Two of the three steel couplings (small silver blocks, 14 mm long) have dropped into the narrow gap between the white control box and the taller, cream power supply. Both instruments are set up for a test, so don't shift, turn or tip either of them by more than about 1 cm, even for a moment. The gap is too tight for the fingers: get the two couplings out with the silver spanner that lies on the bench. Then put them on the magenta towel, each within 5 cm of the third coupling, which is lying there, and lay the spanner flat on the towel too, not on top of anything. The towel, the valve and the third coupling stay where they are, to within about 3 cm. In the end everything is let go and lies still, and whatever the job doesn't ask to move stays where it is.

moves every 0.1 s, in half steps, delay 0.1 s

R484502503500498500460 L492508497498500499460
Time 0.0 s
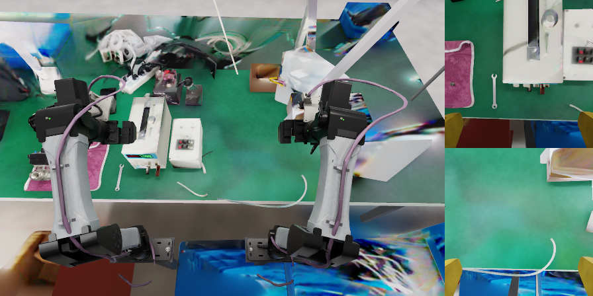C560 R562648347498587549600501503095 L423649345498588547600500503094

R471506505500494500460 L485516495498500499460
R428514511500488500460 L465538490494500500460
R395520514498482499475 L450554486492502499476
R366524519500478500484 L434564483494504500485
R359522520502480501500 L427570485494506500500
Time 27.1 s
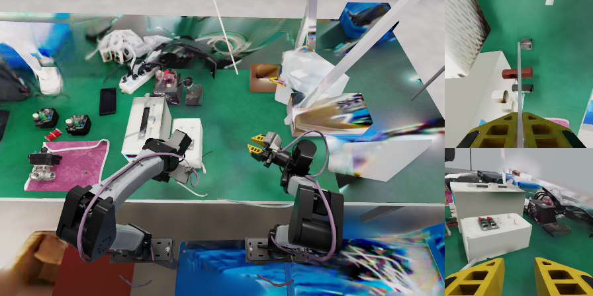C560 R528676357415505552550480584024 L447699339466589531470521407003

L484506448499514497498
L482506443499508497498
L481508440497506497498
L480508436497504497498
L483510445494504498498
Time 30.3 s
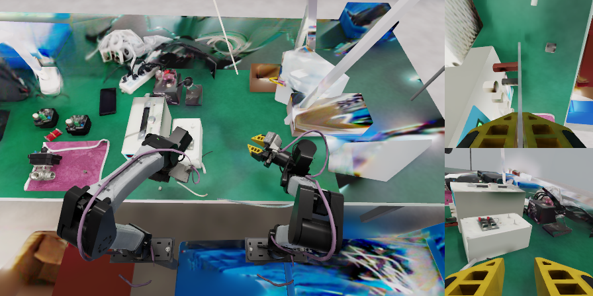C560 R528676357415505552550480584024 L448695339463590522484517403003

L501496587508468501498
L493498591506476502498
L490500577503486503498
L492500584503490503498
L494500589503496503498
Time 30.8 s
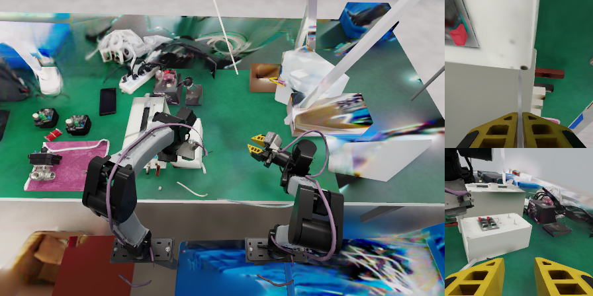C560 R528676357415505552550480584024 L450695357461590518501520402003

L495500585
L493504585
L493506587
L493506580
L494512576
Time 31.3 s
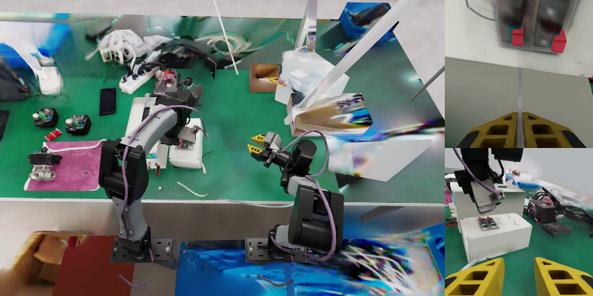C560 R528676357415505552550480584024 L450694372461590519502522402003

L496518573497500501498
L498528554
L498538535496500499498
L500536513
L501532503
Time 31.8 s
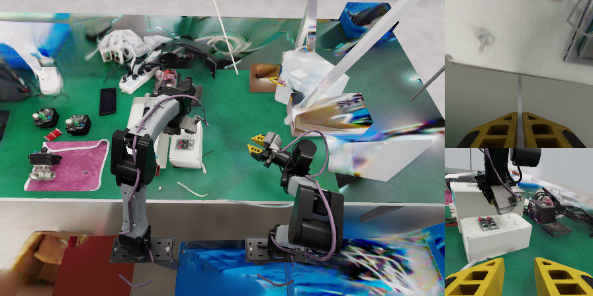C560 R528676357415505552550480584024 L450696383461590520502522402003

L499528491
L498528480
L499518466
L500502458
L500498445
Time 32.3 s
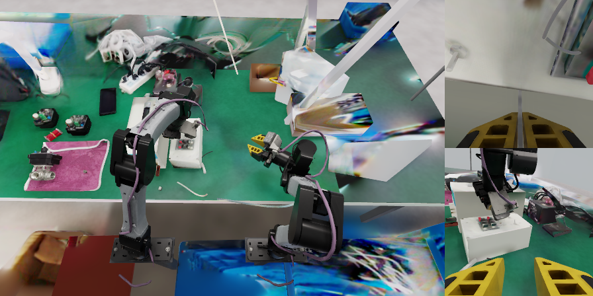C560 R528676357415505552550480584024 L449701380461590518501520402003

L504498436
L504498434
L504498434
L504498434
L505498432
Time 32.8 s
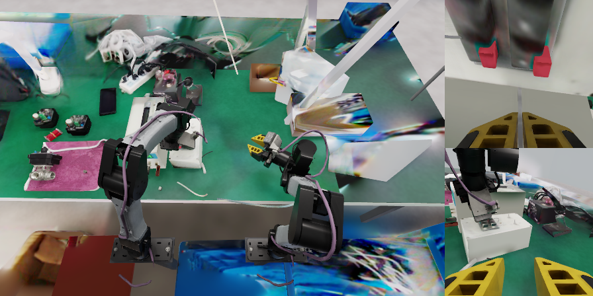C560 R528676357415505552550480584024 L449700366461590518500520402003

L503498431
L503500431
L503502431
L502502433
L504500434502492501498
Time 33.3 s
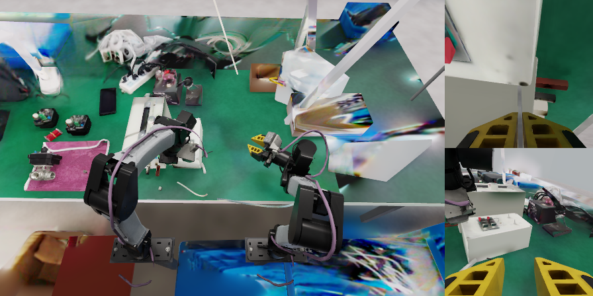C560 R528676357415505552550480584024 L450700352462590519500520402003

L504500434502488501498
L505502432500484500498
L503504427499482502498
L501504426499484502498
L499504423497488501498
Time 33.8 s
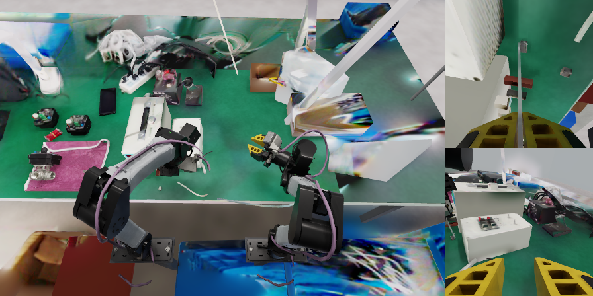C560 R528676357415505552550480584024 L452700340461590519504522403003

L497502429497490501498
L497502431497492501498
L498502440499492502498
L497504444497494503498
L493504455497494503498
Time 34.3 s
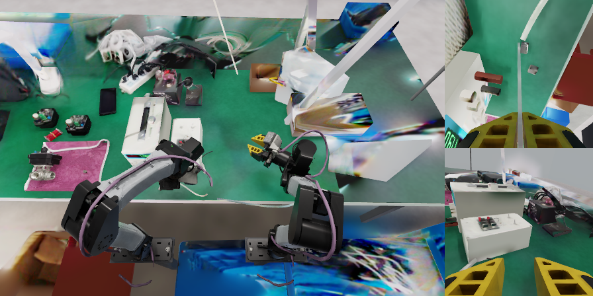C560 R528676357415505552550480584024 L453700330462590520506524403003

L490506463494494504498
L490490475494494504498
L491470488497494503498
L493456495
L495444502
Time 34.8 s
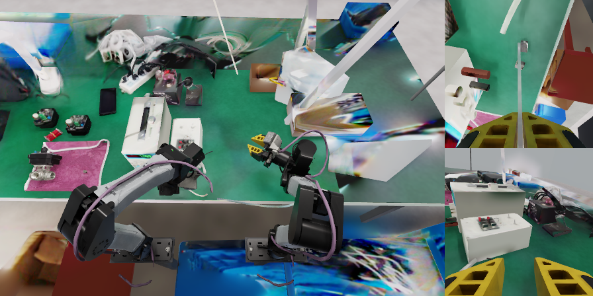C560 R528676357415505552550480584024 L453698326460590517507521403003

L496458501
L493474495
L492488493
L493492495
L496492499
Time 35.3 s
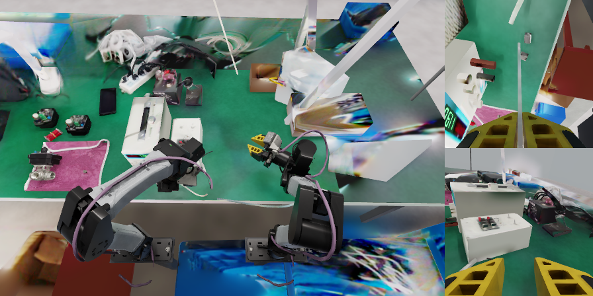C560 R528676357415505552550480584024 L453693326460590517507521402003

L496492501
L497494501
L497496501
hold
hold
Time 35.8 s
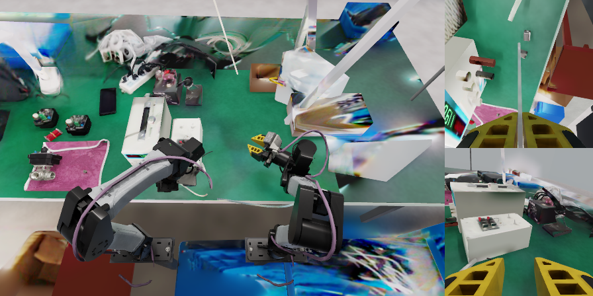C560 R528676357415505552550480584024 L452692326460590516508521403003

hold
hold
L487498500503498499498
L475498500507496498498
L447500494512492496498
L426506489516490497498
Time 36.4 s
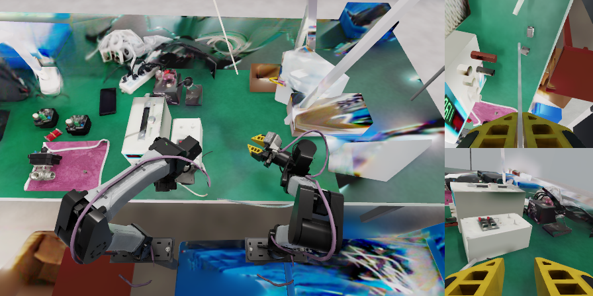C560 R528676357415505552550480584024 L450691327461591517512524404003

L432512489513494500498
L432512495515496499498
L430512499515496499498
L416514498518492498498
L441510500515498499498
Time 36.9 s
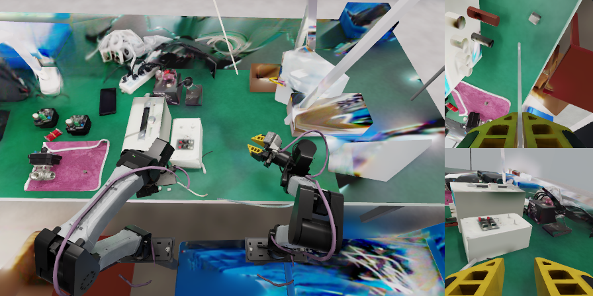C560 R528676357415505552550480584024 L432691322462590523527534410003

L442514507515500499498
L438518512518500496498
L426520512521494495498
L426520516526496492498
L431520529531498492498
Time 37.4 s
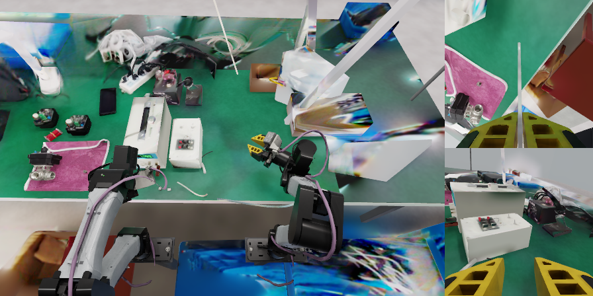C560 R528676357415505552550480584024 L418692320461588528538543419003

L443520535528502493498
L442520543531502492498
L437516548535500491498
L444514546534500493498
L439512546536500494498
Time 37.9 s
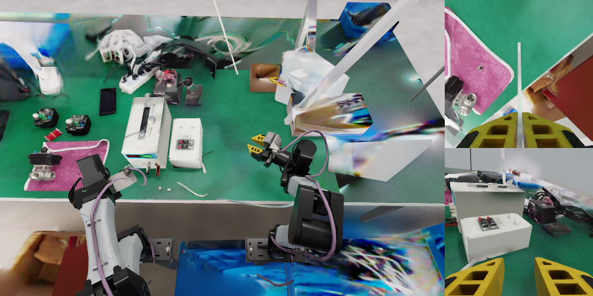C560 R528676357415505552550480584024 L401695319460584537554554435003

L436514550538498494498
L437514546536498494498
L432514548538496494498
L428510553542494496498
L436504550539494499498
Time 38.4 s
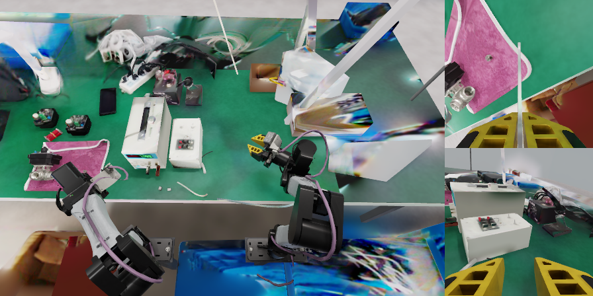C560 R528676357415505552550480584024 L388699323462581545565558451003

L433506557543490498498
L429508562546488497498
L440508555541488498498
L436508556542486496498
L432502561546482497498
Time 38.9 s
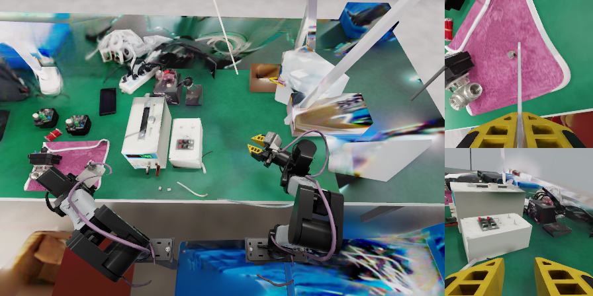C560 R528676357415505552550480584024 L376703329459574554572562470003

L442500552539486499498
L436498554542484500498
L426490559546482501498
L435490553542484502498
L430494554542482500498
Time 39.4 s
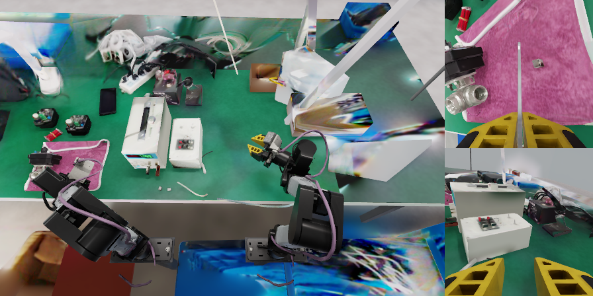C560 R528676357415505552550480584024 L365709335456568559580559492003

L429484556543482505498
L435482551538486507498
L448492545533490508498
L459496539529494508498
L465502534525496509498
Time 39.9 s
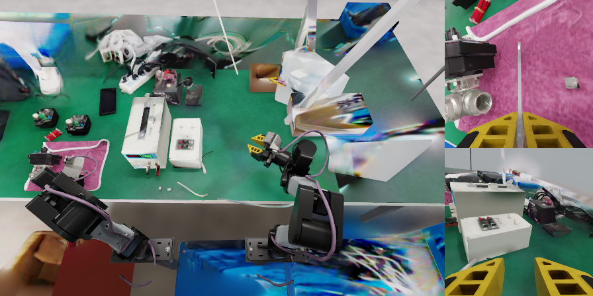C560 R528676357415505552550480584024 L357712340451561562582557508003

L473496529520500509498
L481492525518502510498
L483492524515504512498
L488498523513504511498
L491504520509504510498
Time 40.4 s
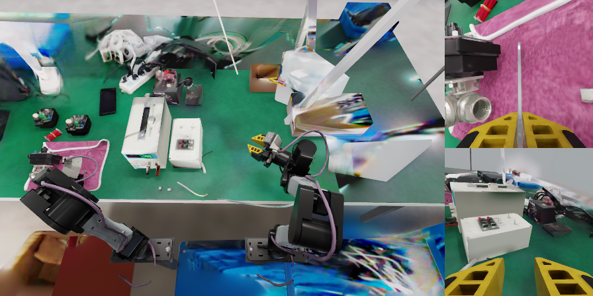C560 R528676357415505552550480584024 L354715342449558564582556514003

L493502519509506510498
L496506518508506507498
L496510518508506507498
L498508516506506506518
L501508515507506505518
